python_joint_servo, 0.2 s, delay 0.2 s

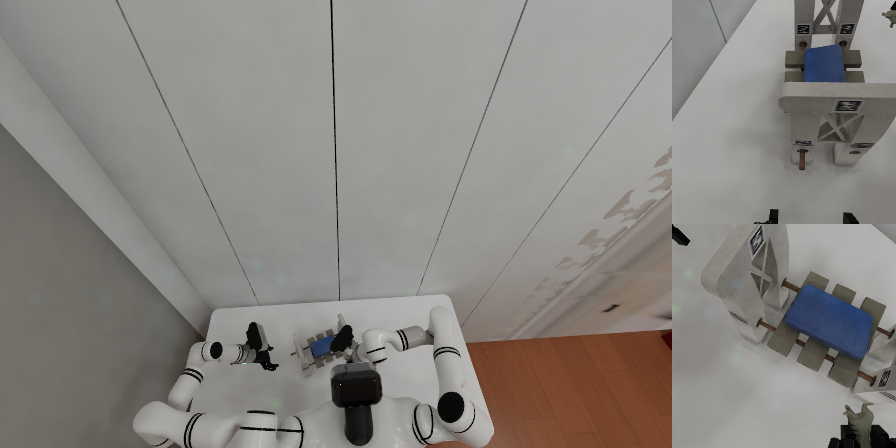R joints 69 96 -141 -112 55 85 54, 260 -14 153, 21 18 -96, 74 -67 4, 18. L joints -11 -59 113 93 -102 -59 65, 297 288 146, 20 -36 -91, -94 -33 -8, 62. Camera -101 45 1355, 66 -3 -75, -8 -100 -2
right.servo_j([1.202, 1.679, -2.455, -1.961, 0.955, 1.486, 0.938])
right.gripper.move(0.018)
left.servo_j([-0.192, -1.024, 1.977, 1.618, -1.783, -1.023, 1.132])
left.gripper.move(0.062)

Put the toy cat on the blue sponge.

right.servo_j([1.317, 1.650, -2.385, -1.778, 1.146, 1.377, 0.507])
right.gripper.move(0.005)
